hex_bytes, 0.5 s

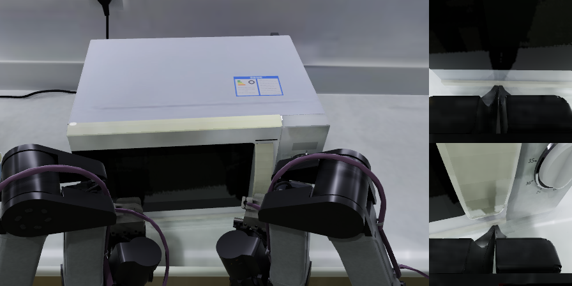R 109 692 506, 20 6 98, 98 -4 -20, 0. L -165 698 488, -15 11 98, 99 5 14, 0. Camera 714, 1 68 73, 100 -2 0

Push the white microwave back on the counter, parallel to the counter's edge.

7DF7E684F7E87F4839FFF800800800800801802FFF
